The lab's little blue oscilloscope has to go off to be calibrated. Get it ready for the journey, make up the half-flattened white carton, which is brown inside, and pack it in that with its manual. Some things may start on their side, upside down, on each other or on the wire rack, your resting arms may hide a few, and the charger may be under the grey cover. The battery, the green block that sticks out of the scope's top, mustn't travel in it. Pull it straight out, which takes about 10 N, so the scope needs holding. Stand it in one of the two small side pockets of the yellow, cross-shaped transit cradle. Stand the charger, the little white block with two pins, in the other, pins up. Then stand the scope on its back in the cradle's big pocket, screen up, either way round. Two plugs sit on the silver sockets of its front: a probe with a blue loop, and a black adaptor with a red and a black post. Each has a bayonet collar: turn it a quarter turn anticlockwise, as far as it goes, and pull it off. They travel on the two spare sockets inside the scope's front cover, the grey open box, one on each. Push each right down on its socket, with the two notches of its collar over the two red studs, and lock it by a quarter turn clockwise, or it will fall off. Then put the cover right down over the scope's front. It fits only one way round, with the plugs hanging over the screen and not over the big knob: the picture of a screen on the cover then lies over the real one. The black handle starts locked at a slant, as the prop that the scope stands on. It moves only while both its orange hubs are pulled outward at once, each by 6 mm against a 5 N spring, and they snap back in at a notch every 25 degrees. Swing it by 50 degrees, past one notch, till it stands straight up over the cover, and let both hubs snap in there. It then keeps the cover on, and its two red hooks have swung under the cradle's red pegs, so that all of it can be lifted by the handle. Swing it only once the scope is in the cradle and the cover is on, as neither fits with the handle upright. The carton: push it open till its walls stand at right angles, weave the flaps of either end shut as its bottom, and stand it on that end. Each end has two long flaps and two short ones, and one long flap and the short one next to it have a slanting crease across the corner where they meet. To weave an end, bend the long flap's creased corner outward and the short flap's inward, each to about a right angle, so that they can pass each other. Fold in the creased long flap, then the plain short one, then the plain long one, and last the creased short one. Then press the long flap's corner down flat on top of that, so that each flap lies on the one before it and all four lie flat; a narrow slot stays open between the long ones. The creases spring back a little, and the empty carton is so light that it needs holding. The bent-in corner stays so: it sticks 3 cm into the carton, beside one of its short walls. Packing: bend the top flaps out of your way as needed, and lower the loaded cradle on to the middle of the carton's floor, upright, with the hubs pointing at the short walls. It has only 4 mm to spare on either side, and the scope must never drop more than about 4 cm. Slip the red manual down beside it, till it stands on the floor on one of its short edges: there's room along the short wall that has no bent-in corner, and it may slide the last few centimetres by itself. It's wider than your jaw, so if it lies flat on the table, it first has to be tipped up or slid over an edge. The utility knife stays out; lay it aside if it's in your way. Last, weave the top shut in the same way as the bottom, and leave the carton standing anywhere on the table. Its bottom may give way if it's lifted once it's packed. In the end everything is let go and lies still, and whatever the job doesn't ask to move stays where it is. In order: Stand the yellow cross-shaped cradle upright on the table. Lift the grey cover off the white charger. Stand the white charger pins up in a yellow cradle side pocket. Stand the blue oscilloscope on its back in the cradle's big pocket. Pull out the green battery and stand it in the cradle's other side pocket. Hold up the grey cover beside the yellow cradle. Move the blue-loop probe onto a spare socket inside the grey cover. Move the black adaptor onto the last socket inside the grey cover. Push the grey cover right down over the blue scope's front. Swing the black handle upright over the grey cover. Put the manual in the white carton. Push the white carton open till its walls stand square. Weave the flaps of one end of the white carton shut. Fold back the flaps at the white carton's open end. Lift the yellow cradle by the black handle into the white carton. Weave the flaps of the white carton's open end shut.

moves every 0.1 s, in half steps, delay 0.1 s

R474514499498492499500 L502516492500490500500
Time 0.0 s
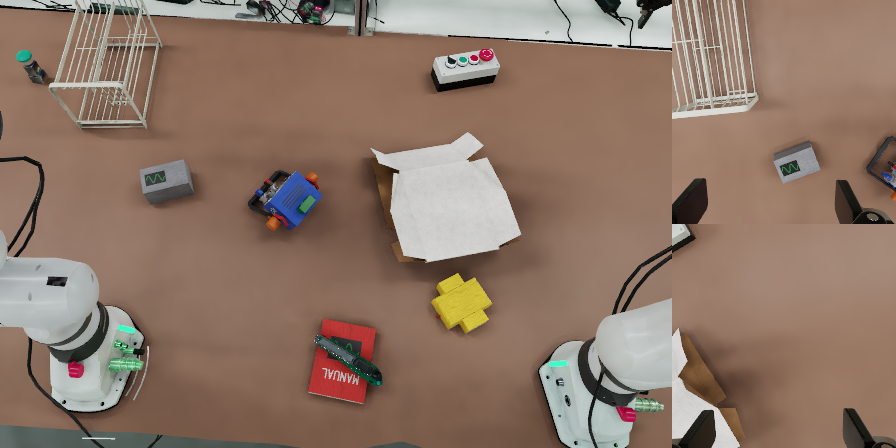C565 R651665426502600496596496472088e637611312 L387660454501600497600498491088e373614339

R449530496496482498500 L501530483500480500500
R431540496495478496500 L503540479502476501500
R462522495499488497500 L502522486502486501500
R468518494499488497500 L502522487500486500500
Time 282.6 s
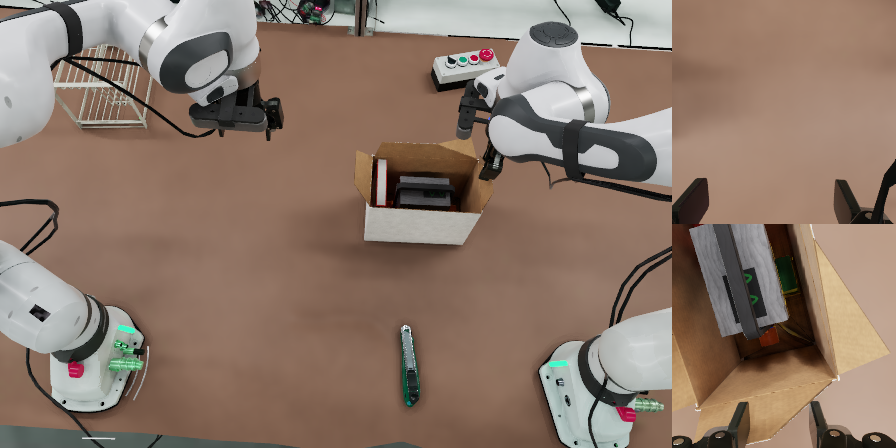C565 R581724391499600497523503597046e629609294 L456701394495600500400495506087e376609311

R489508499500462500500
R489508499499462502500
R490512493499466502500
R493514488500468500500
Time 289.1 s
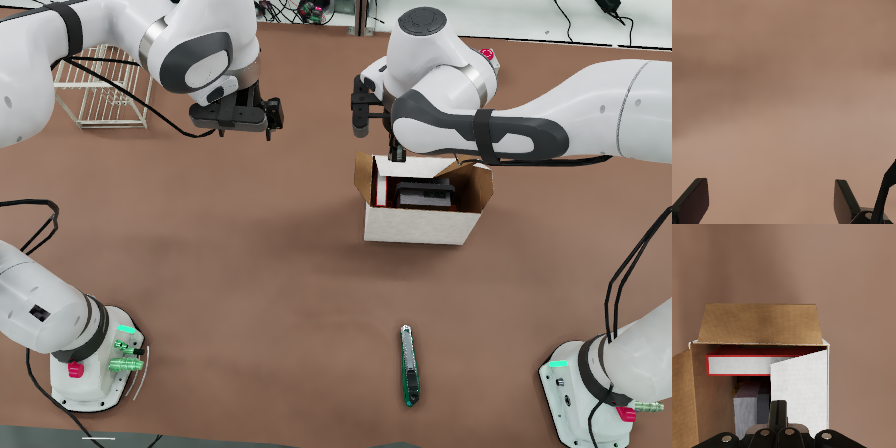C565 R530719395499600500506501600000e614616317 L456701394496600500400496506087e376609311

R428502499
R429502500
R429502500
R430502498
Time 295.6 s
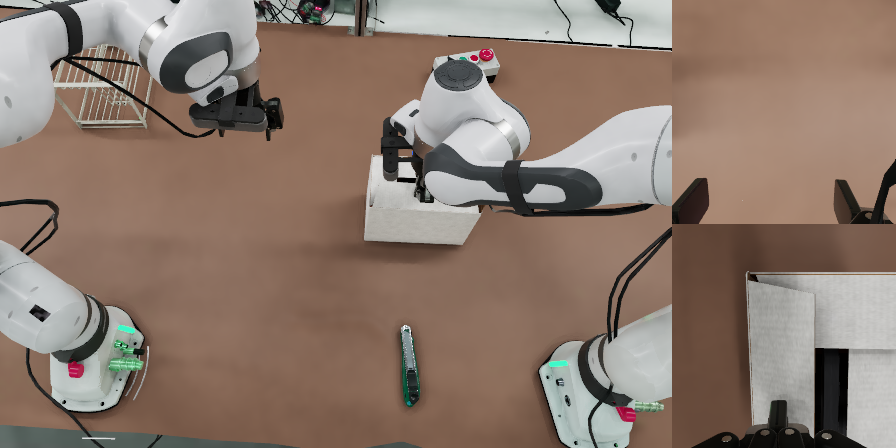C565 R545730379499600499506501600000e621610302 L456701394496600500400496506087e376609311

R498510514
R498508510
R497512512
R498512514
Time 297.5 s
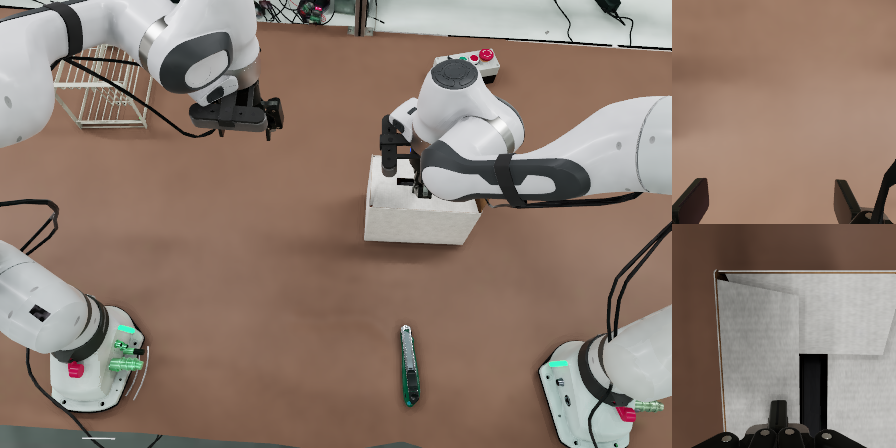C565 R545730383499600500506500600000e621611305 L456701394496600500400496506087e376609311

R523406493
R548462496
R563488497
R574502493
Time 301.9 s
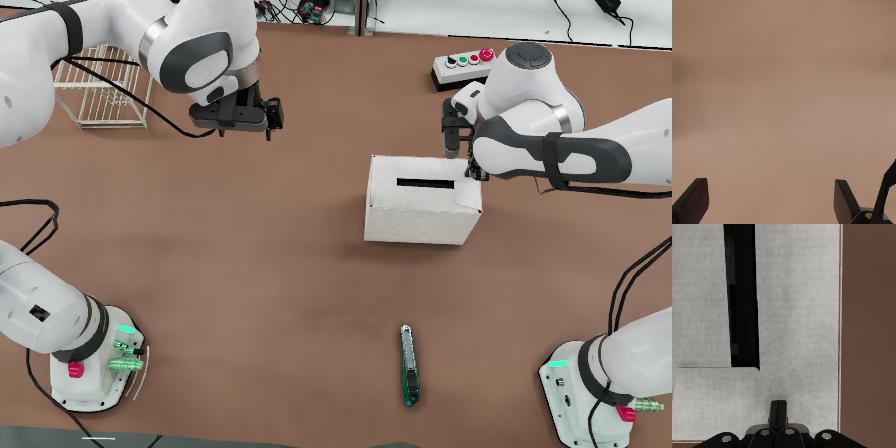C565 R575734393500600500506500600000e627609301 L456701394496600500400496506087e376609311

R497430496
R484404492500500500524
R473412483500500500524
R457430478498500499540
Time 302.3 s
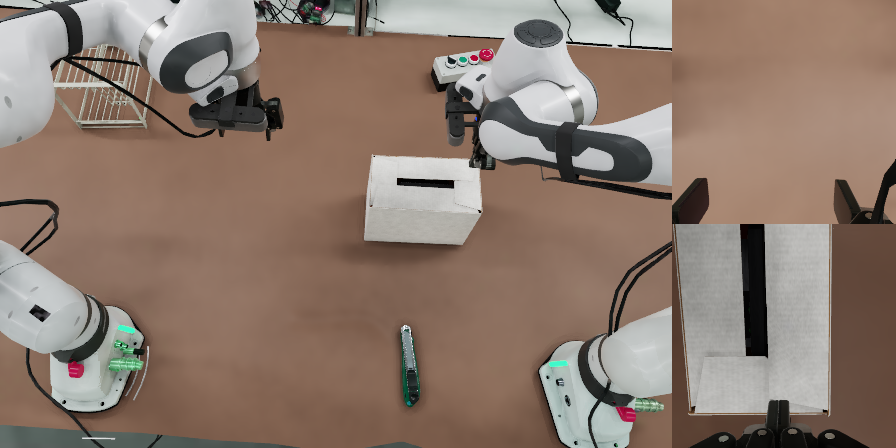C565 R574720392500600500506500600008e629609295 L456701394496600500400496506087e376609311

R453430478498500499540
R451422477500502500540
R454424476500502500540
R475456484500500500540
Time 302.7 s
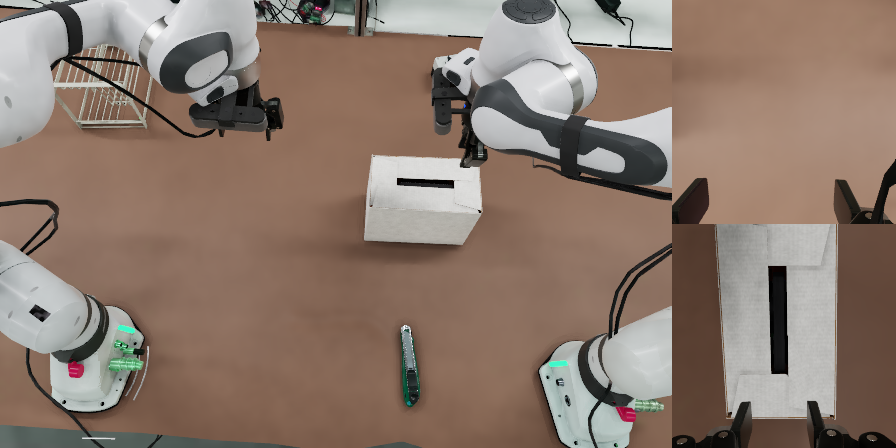C565 R563704387500600500506500600052e630609291 L456701394496600500400496506087e376609311

R492486494498500499536
R504504502500500500526
R497498501500500500516
R496494498500500500506
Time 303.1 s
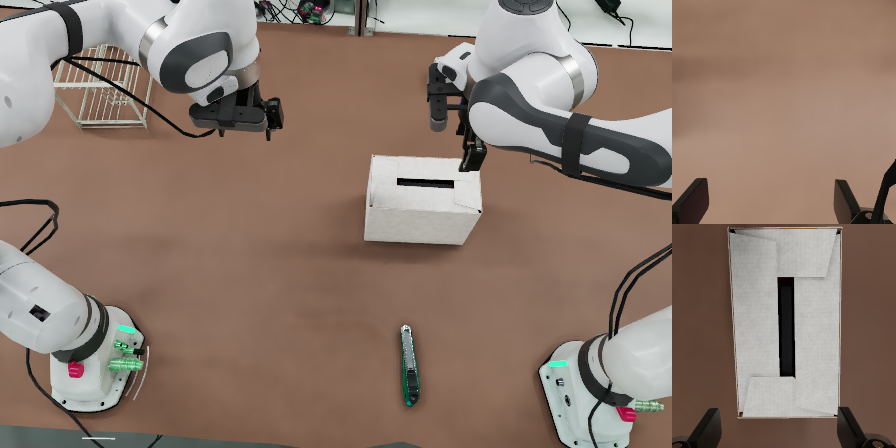C565 R563703387500600500506500600089e630609290 L456701394496600500400496506087e376609311

R498496499
hold
hold
hold
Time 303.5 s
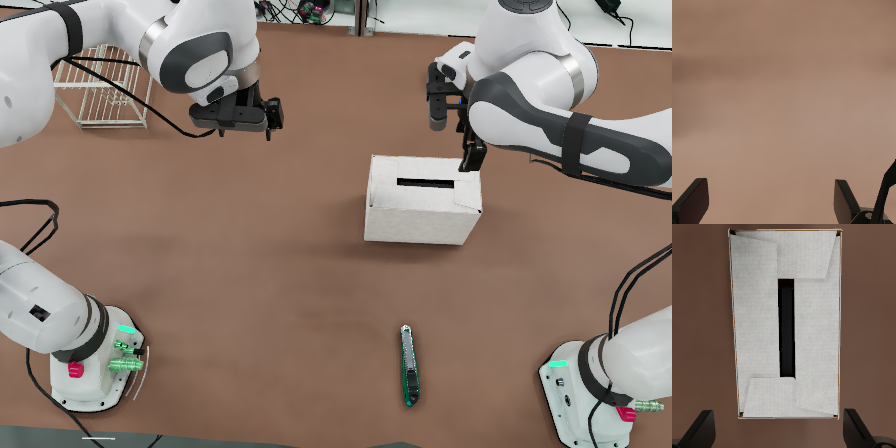C565 R562702386500600500506500600088e630609290 L456701394496600500400496506087e376609311

hold
hold
hold
hold
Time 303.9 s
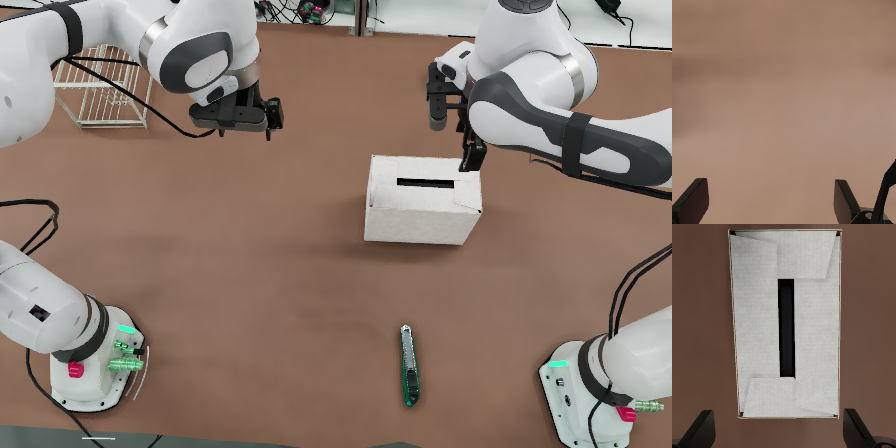C565 R562702386500600500506500600088e630609290 L456701394496600500400496506087e376609311

hold
hold
hold
hold
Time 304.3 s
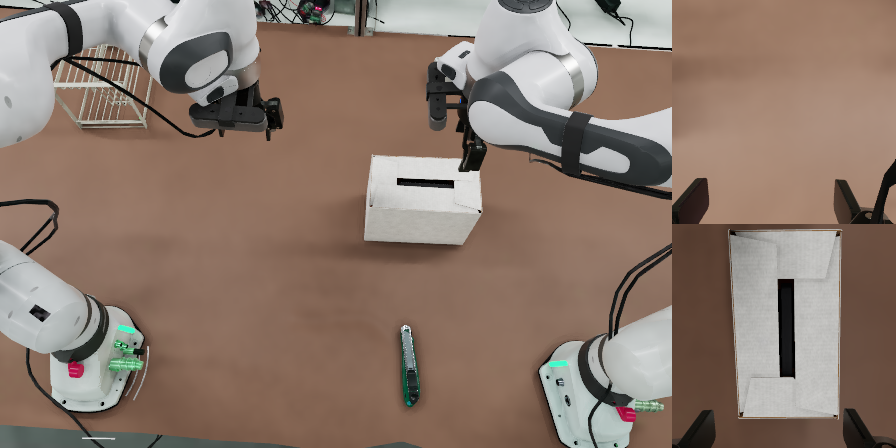C565 R562702386500600500506500600088e630609291 L456701394496600500400496506087e376609311

hold
hold
hold
hold
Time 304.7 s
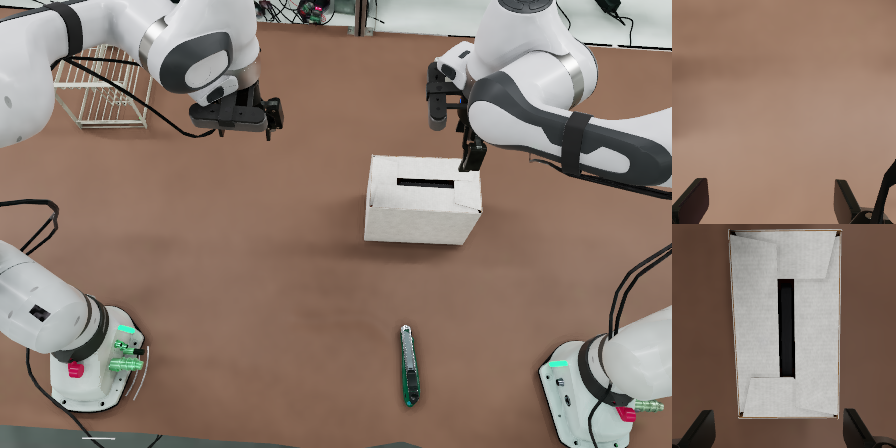C565 R562702386500600500506500600088e630609291 L456701394496600500400496506087e376609311

done
